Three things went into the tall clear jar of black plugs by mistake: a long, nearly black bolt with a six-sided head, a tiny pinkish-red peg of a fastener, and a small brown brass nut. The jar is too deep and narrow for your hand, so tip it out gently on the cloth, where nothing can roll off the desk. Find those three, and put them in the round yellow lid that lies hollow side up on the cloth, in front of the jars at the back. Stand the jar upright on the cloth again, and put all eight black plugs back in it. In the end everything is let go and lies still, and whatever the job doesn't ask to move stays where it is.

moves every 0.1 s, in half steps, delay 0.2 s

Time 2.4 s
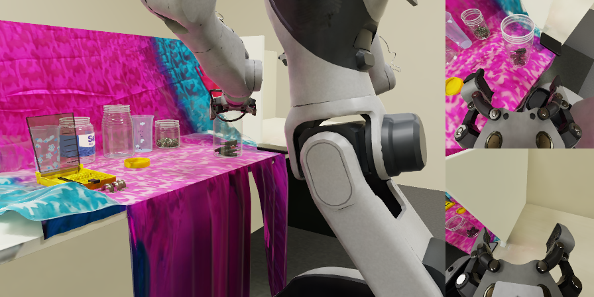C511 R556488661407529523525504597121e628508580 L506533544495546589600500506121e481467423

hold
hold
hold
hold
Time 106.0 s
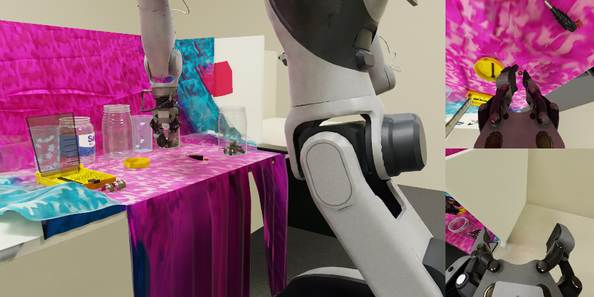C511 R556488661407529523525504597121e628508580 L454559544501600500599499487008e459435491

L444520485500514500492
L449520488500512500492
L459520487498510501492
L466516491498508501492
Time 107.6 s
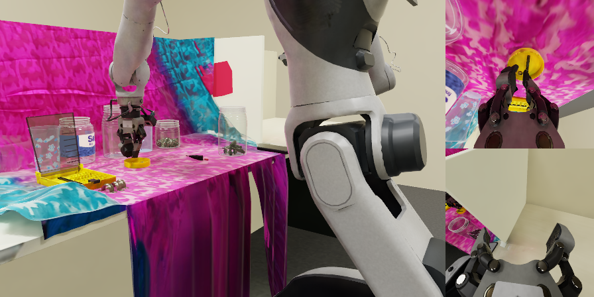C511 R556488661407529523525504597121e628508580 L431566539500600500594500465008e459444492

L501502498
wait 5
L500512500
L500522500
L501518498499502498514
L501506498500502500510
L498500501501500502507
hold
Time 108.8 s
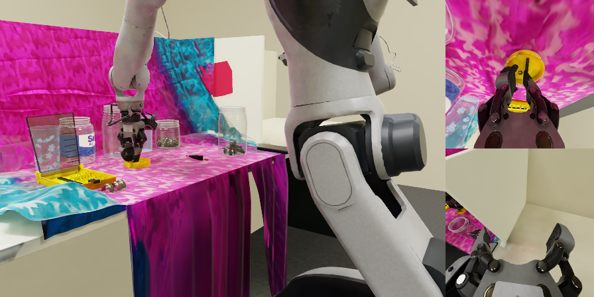C511 R556488661407529523525504597121e628508580 L431569539500600500593500464014e460447493

hold
hold
L498470501
L501444502500498500500
L521442515500482500500
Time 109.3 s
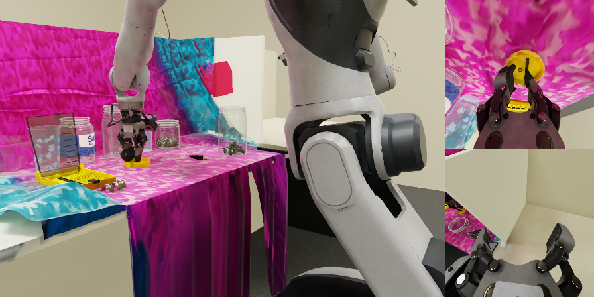C511 R556488661407529523525504597121e628508580 L431568539500600500593500464017e460446492

L543456527500470500500
L562476534501468498500
L561492532502466499500
L563500532499464498500
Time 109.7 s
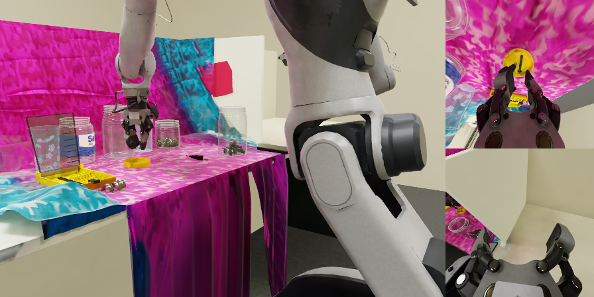C511 R556488661407529523525504597121e628508580 L437559542500600500599500483017e459438491

L566500533501464498500
L566500533501466498506e501514504
L567502529499466498506
L568502532501464498506
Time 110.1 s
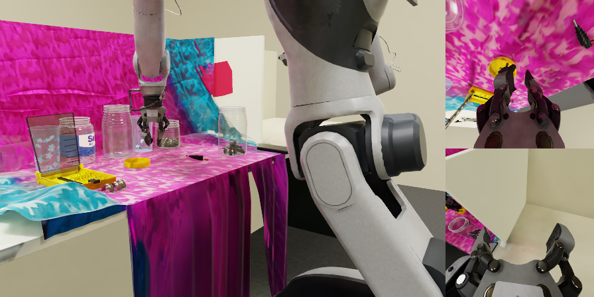C511 R556488661407529523525504597121e628508580 L447558548499600500600501508018e459438492

L570502532501466498500
L570502532501466498500
L565502531501466498500
L543502521501482496500
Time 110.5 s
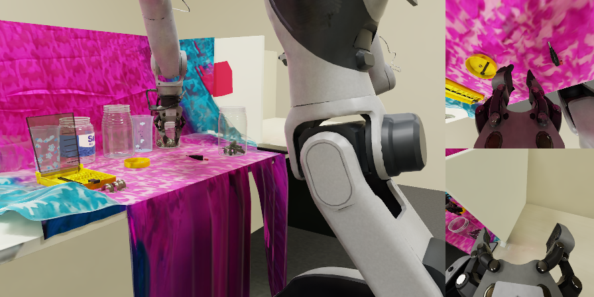C511 R556488661407529523525504597121e628508580 L460559554499600500592501538025e460441494

L539502518501486498500
L534502517500480500500
L541500519499482498500
L531500514501486498500
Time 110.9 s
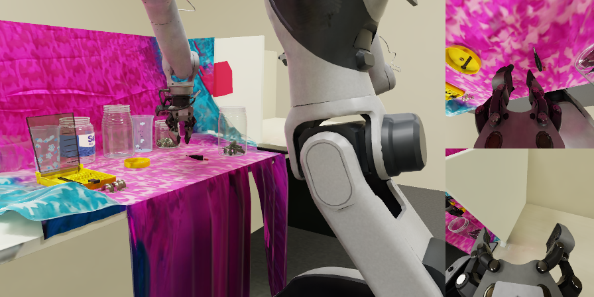C511 R556488661407529523525504597121e628508580 L466559557499600500586501551025e461444496

L526500511501490498505e502518499
L523502508499490498505
L521502508499490498500
L519502509501492498500
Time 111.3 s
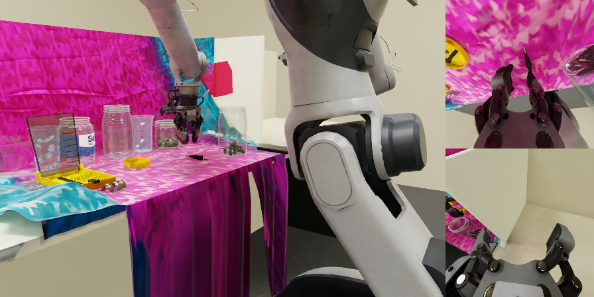C511 R556488661407529523525504597121e628508580 L472559559500600500580500560029e462447497

L517500510502492499500
L517500508500492500500
L517500508
L510500505
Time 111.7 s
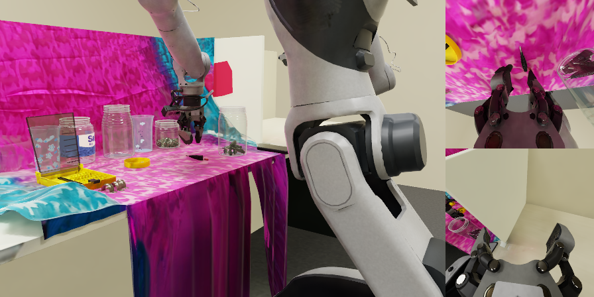C511 R556488661407529523525504597121e628508580 L475559560499600500576500565029e462449497

L505500503
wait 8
L500528500
L502554499
L503564495
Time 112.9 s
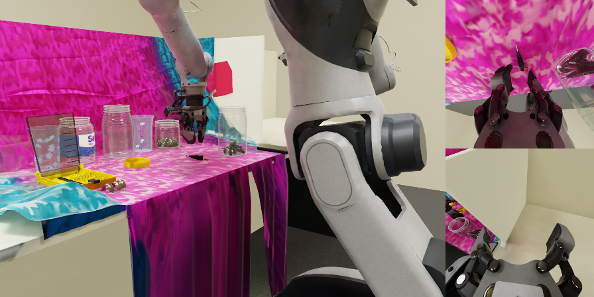C511 R556488661407529523525504597121e628508580 L476561562500600501576500565029e463451498

L500558494
L499534496500498500487
L499514496500498500487
L499504498500500500487
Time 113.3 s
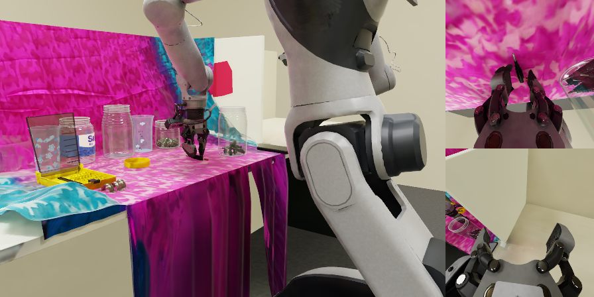C511 R556488661407529523525504597121e628508580 L477571561500600500576500566025e465457500

L498500499500500500494
L498500499500500500494
hold
L498502499500500500488e502492508
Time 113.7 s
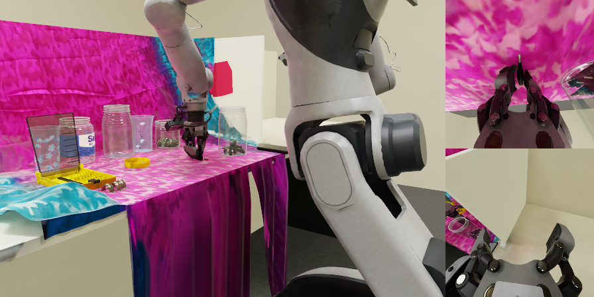C511 R556488661407529523525504597121e628508580 L477571561500600500575499566013e465458500

L498502499500500500488e502492508
L496500499499502502489
hold
hold
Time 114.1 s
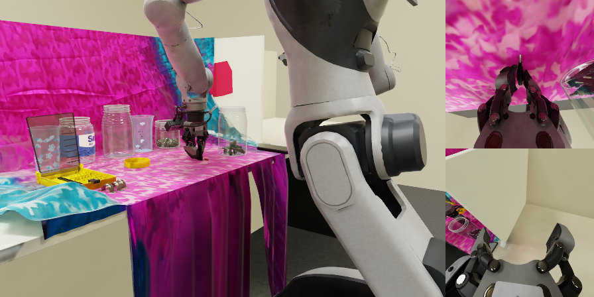C511 R556488661407529523525504597121e628508580 L477571561501600501575499566011e465457501

L499474498
L499448498
L502424508511510503490
L506412515519520507490
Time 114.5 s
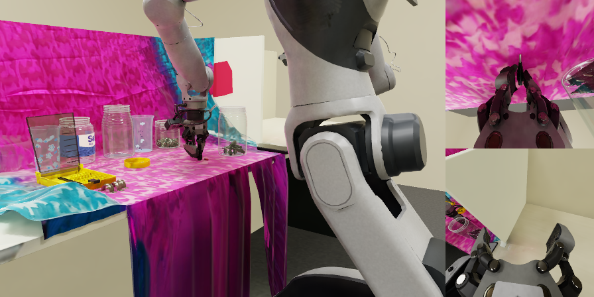C511 R556488661407529523525504597121e628508580 L477569560500600500576500566011e464454500

L510422512522526510490
L510436514524526510490
L513446509524526510490
L510448507524526510490
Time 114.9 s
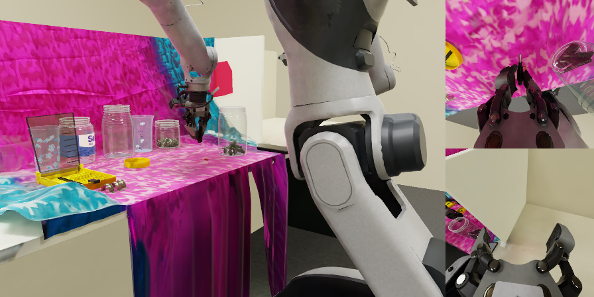C511 R556488661407529523525504597121e628508580 L478554563495599513584497554011e460444493

L512448507524528510490
L510448507522528510490
L515450508522526510490
L518450511524526510490
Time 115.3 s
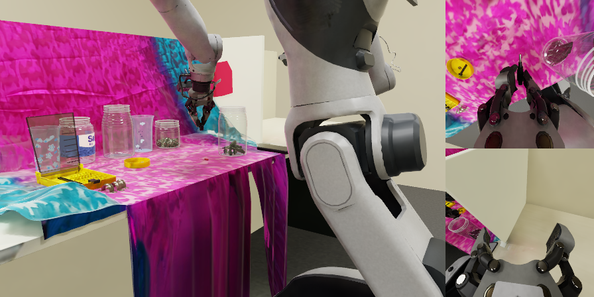C511 R556488661407529523525504597121e628508580 L480543565492595531593496536011e458438486

L527450515523526508490
L531448520523526506490
L544448531524528503490
L553448539526526503490
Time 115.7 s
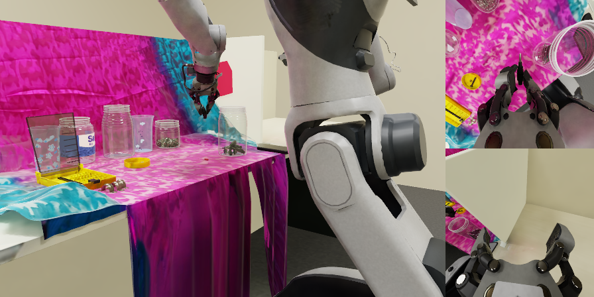C511 R556488661407529523525504597121e628508580 L484533569494587548599498517011e457432481

L564448542525526501490
L570446546525528499490
L562452540521524500490
L549460534516518499490
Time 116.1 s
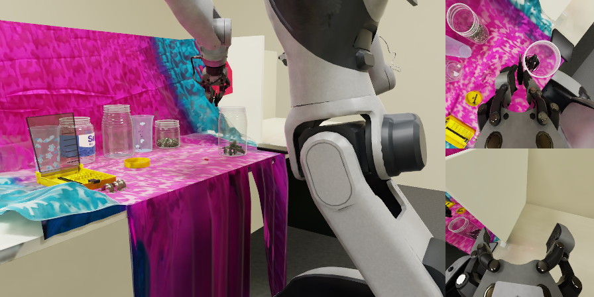C511 R556488661407529523525504597121e628508580 L495522577503577563600498497011e457430480

L528478519508510500490
L510490507
L502496501e499506496
L502496501e498506494
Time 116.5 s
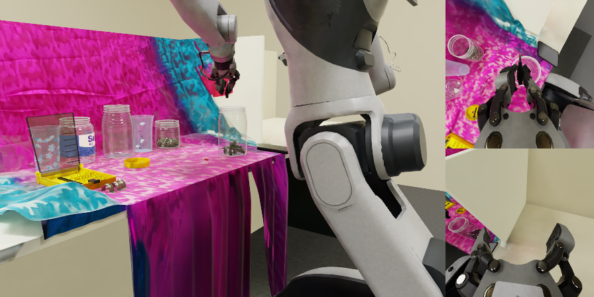C511 R556488661407529523525504597121e628508580 L503516582510571570599499487011e457430482

hold
hold
hold
hold
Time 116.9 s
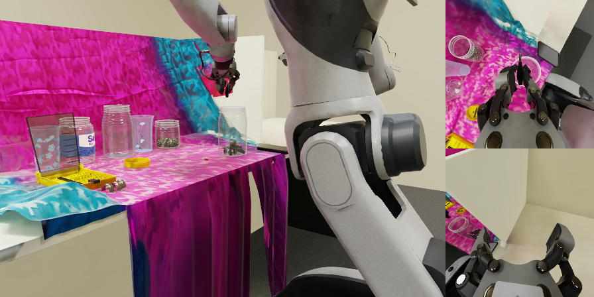C511 R556488661407529523525504597121e628508580 L503516582510571570599499487011e457430482

hold
L515508510
L530518518
L532542516
L522562510
L509564502
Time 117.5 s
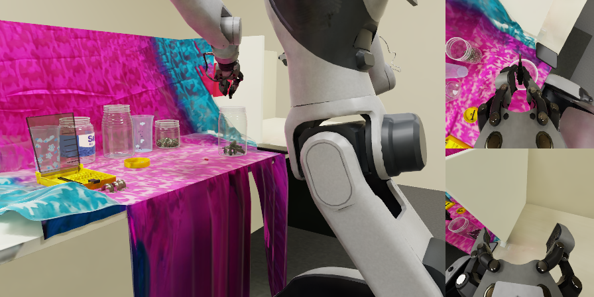C511 R556488661407529523525504597121e628508580 L508519586510570570599500486011e458434487

L503556497
L499532498500500500514
L501514496499500498511
L499504498500500500508
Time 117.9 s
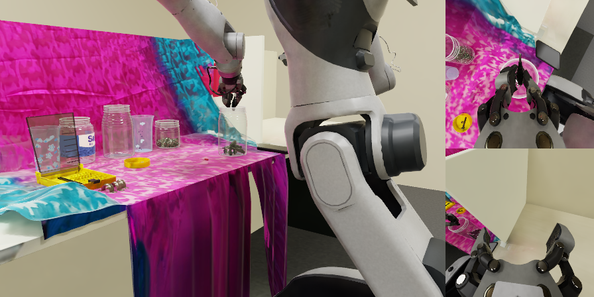C511 R556488661407529523525504597121e628508580 L509529586510571570599500486013e459439491

L498504499
hold
hold
L494480493
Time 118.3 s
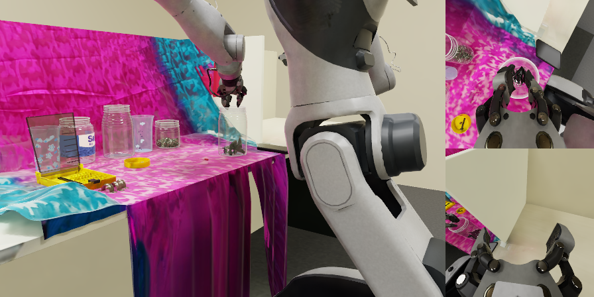C511 R556488661407529523525504597121e628508580 L509529586510570570599500486021e459440491

L488456487498500499500
L469458472492492500500
L452474458486484502500e490476451
L460488462488486501500e492488459
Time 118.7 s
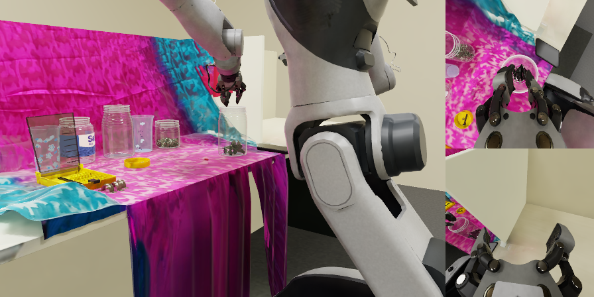C511 R556488661407529523525504597121e628508580 L507525583510572568599499487021e458437488

L463498465487484499500
L456510456481480499500
L465508466485486500500
L471518471485484498500
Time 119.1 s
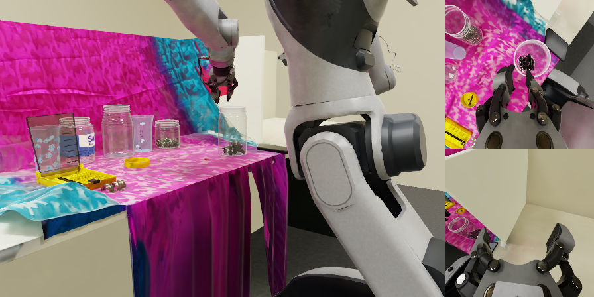C511 R556488661407529523525504597121e628508580 L498524574502580561600498499021e457434481

L467530466478478496500
L468538470476476495500
L475540478477476494500
L485546484477476494500
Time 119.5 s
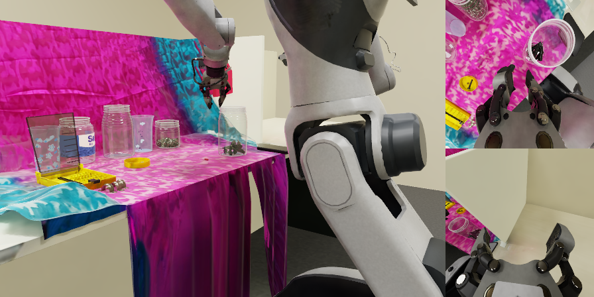C511 R556488661407529523525504597121e628508580 L490531566495589546599497516021e457434480

L490550488477476492500
L493550492478478490500
L493550492479476492500
L493552492477476492500
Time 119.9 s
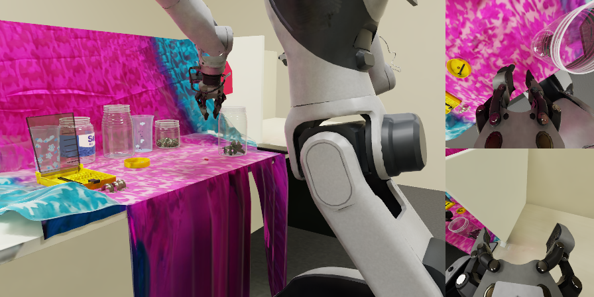C511 R556488661407529523525504597121e628508580 L488540563494595532595496531021e457438484

L496550495478478490500
L496530499488486495500
L495524497489488497500
L499528496488488493500
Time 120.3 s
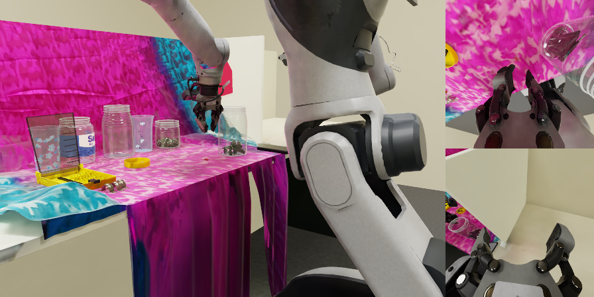C511 R556488661407529523525504597121e628508580 L486550561495599516588496546021e459444490

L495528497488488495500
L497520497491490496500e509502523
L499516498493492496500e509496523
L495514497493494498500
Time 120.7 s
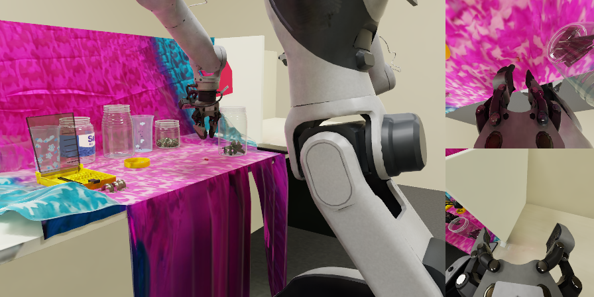C511 R556488661407529523525504597121e628508580 L486555559498600508584498554021e461447494

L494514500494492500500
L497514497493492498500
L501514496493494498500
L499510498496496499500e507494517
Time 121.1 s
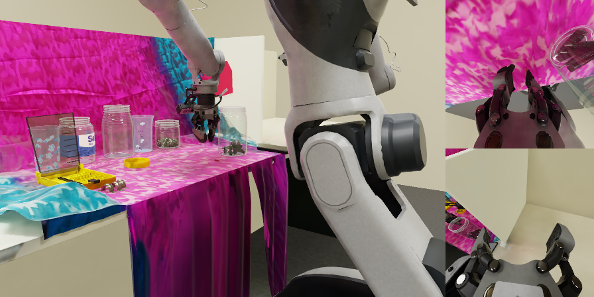C511 R556488661407529523525504597121e628508580 L485558559499600503581499559021e462448497

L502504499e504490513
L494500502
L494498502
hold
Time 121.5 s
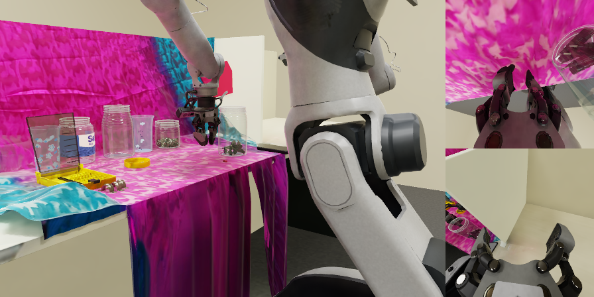C511 R556488661407529523525504597121e628508580 L485560558500600500580500561021e463448499

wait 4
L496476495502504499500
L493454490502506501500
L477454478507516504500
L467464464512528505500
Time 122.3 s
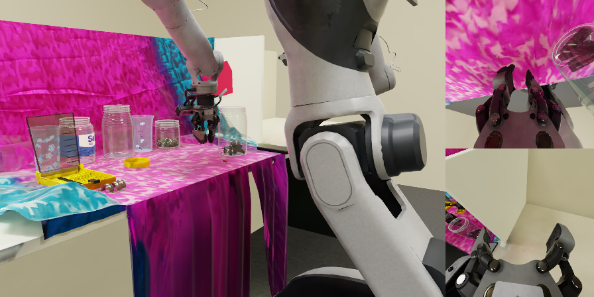C511 R556488661407529523525504597121e628508580 L484555557500600501581500559021e461444496

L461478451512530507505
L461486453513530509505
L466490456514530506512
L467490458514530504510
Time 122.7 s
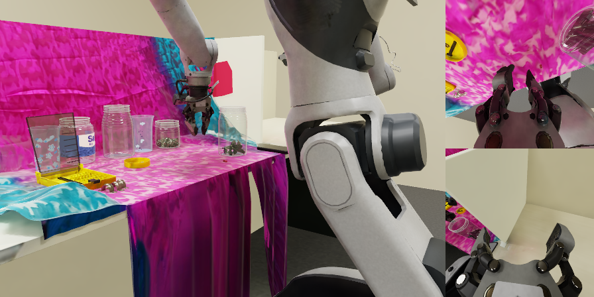C511 R556488661407529523525504597121e628508580 L479550551497599510591498542024e458436488

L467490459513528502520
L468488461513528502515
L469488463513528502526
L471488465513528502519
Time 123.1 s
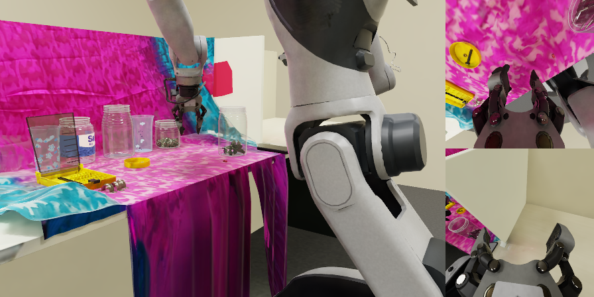C511 R556488661407529523525504597121e628508580 L472548543499597522599497517047e457429475

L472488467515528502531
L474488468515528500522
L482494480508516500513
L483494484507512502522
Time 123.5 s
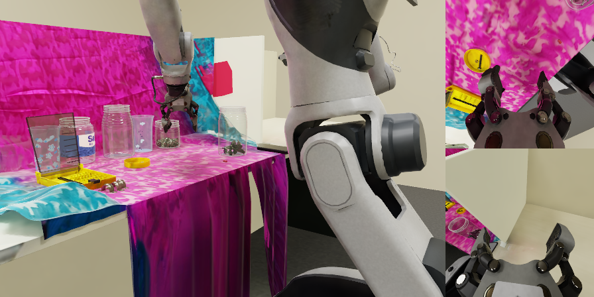C511 R556488661407529523525504597121e628508580 L467545537505594532600497494083e457425465

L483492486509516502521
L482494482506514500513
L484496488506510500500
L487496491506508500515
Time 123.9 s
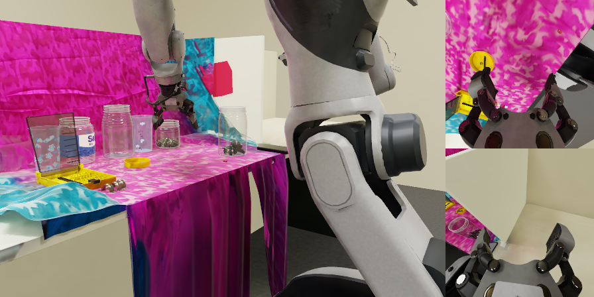C511 R556488661407529523525504597121e628508580 L465544533509593536598498483105e458424459

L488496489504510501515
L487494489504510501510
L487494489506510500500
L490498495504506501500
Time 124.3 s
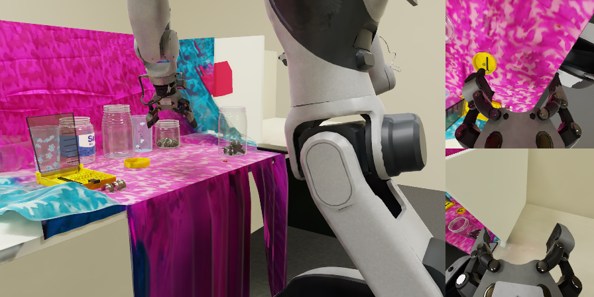C511 R556488661407529523525504597121e628508580 L464543532511592539597498476119e459423456

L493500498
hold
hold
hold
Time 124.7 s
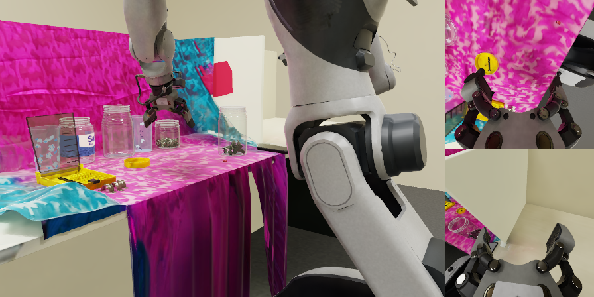C511 R556488661407529523525504597121e628508580 L462543531513591540596499472120e459424455

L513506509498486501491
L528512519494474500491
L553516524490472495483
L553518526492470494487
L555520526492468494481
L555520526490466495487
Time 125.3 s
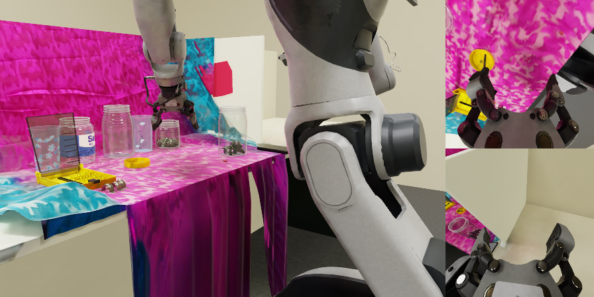C511 R556488661407529523525504597121e628508580 L466545534505593538600498492104e458425459

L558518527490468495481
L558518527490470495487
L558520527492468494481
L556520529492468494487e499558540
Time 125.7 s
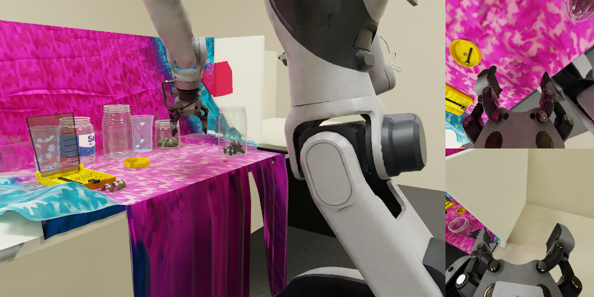C511 R556488661407529523525504597121e628508580 L475549539497595531598496519082e456432467

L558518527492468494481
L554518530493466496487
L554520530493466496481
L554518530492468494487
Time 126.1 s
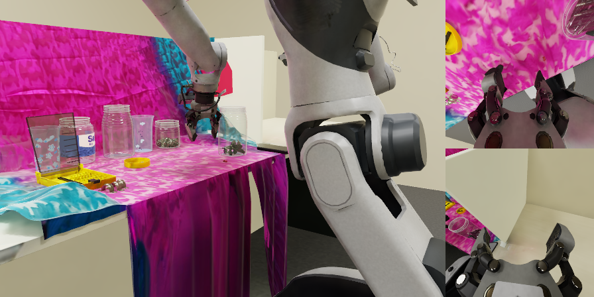C511 R556488661407529523525504597121e628508580 L485553544491597523588497546056e456444476

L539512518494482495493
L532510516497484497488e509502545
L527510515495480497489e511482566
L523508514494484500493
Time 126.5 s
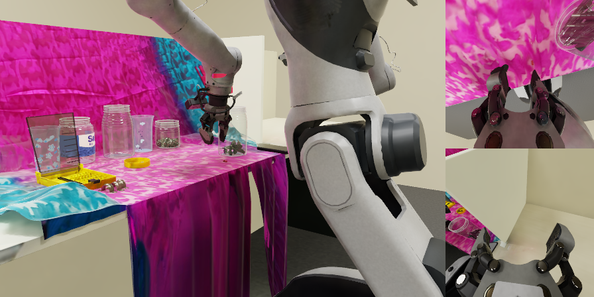C511 R556488661407529523525504597121e628508580 L493557548491598517578496562040e459452484

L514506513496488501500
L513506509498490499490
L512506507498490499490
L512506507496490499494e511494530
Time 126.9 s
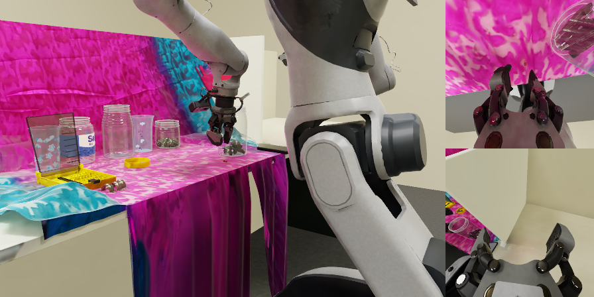C511 R556488661407529523525504597121e628508580 L497558550490599513571498570030e461451493

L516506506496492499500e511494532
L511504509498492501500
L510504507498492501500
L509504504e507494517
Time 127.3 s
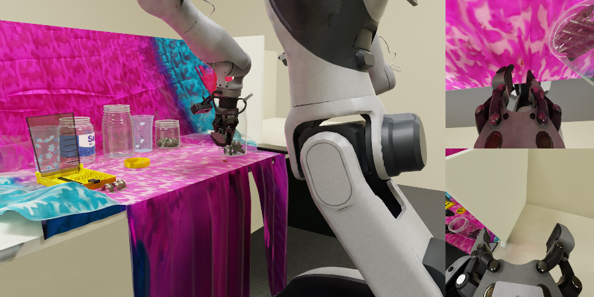C511 R556488661407529523525504597121e628508580 L499559551489599510566500575024e462450497

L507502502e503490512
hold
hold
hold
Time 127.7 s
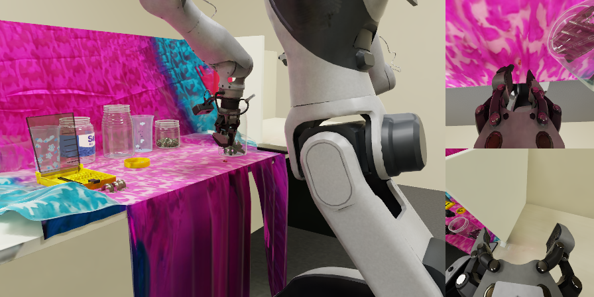C511 R556488661407529523525504597121e628508580 L500559552490599509564500576024e463450499

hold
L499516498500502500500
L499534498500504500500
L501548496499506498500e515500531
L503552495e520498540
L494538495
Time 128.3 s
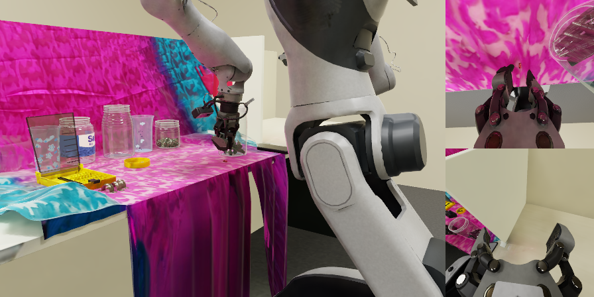C511 R556488661407529523525504597121e628508580 L501565552491599511566498575024e464451501

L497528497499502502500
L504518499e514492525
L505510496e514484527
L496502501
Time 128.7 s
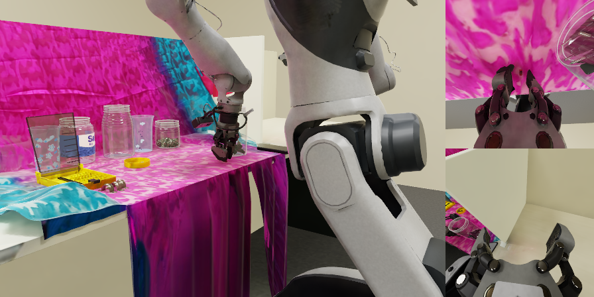C511 R556488661407529523525504597121e628508580 L500571552490599510567499574024e467451506

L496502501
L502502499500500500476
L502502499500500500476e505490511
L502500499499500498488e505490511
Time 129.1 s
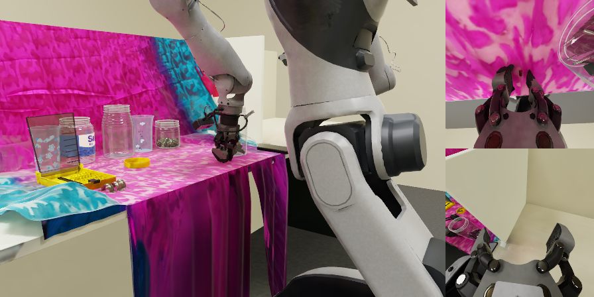C511 R556488661407529523525504597121e628508580 L500572552490599510567500574018e469449509

hold
hold
hold
L500474500
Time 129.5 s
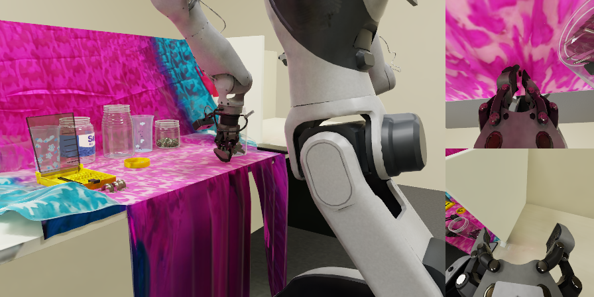C511 R556488661407529523525504597121e628508580 L500572551490599510568500574005e469448510

L500448500
L501436504
L502438506e502434506
L501462504e508452512
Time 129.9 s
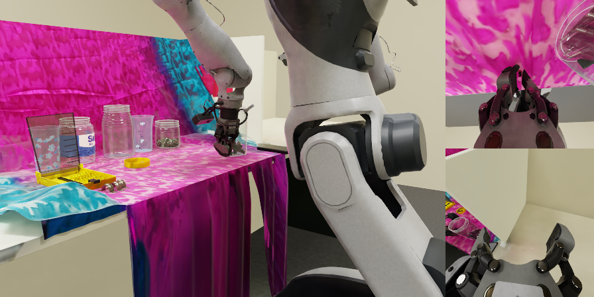C511 R556488661407529523525504597121e628508580 L500566551490599509567500574005e468444509

L497486503
hold
hold
L482500495498512501496
